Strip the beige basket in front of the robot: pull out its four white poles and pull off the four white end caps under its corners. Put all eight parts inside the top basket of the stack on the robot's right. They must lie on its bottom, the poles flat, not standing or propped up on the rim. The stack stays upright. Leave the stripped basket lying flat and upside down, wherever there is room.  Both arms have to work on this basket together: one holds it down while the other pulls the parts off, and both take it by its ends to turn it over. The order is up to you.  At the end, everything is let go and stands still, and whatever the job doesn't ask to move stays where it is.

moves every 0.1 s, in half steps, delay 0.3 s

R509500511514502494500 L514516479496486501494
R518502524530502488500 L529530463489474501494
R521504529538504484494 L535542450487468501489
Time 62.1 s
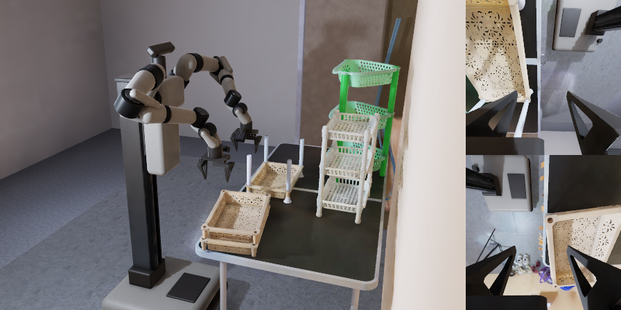C520 R482677648502600500594498466089e412591613 L514678736501600504405500531089e481591801

R513510529537504488494 L526548453488468505493
R515508527537504488493e485486502 L527548449488468505489
R518508524535506485500e491486504 L529548450489468503493e527574462
R522502519533506485495 L526550451488468505490e522574460
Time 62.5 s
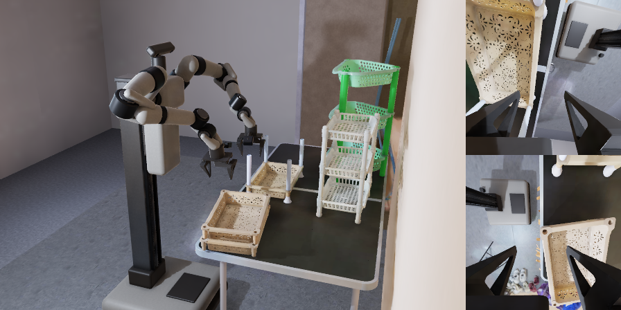C520 R487676653511597520594496465085e408591613 L521683728502600497401503515078e487600798

R529496523534504483500 L529546450488470505494
R522504525537504486494 L530548454493480502489
R518508526537506488500 L518558457496488505493
R520506524537506486494 L522558460497494503490
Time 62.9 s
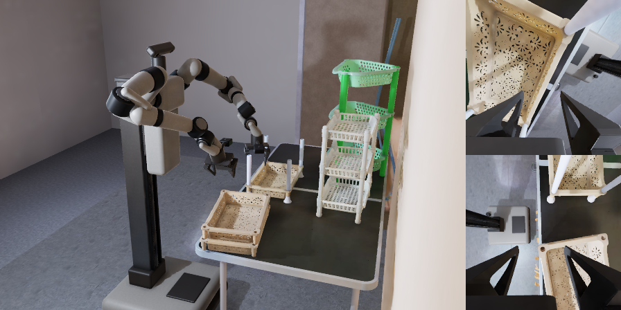C520 R491676659523587544593495463078e406590613 L528691718503599489400502493064e492614790

R522506525537504486500 L524558459498498501494
R522508525537504486495 L518552466500500500493
R523504529537504486500 L508550473
R522504531537504486494 L500544485e502512478
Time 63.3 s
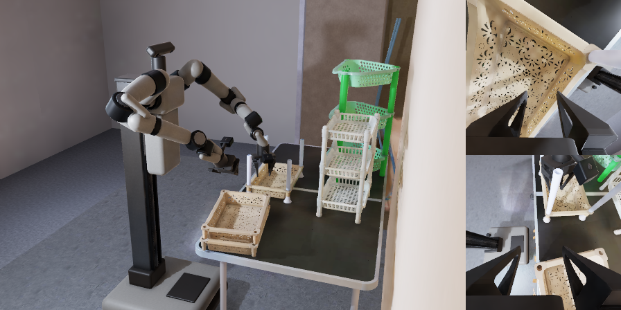C520 R496675664532570564591495459071e406595612 L534700710504599487401502484051e494625782

R522504531538504484500 L497540497e499508489
R522504531540504484494 L496530501
R522504531539504486500 L499522498
R521504529535504487495 L498520499
